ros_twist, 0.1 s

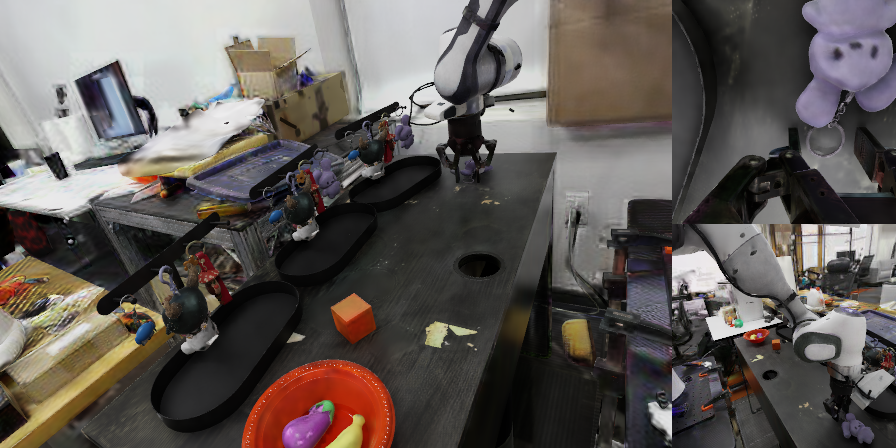R 512 -384 12, 1 0 -100, -99 -11 -1, 45. Camera 243 539 449, 54 -70 -46, -84 -50 -22

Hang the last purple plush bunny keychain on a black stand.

twist: {linear: {x: 0.003, y: 0.004, z: -0.002}, angular: {x: 0.00, y: 0.00, z: 0.00}}
gripper: {position: 0.045}
